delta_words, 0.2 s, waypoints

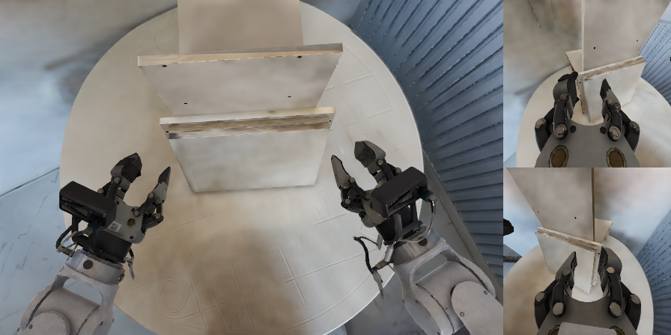R 140 609 106, -52 12 85, 86 9 51, 40. L -162 610 85, 40 14 91, 92 -5 -40, 40. Camera 896, -1 99 14, 100 1 0

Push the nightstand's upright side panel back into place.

R right 13 down 1 near 7 tipaway 0 open 1 L left 11 down 2 near 8 tipaway 0 open 1
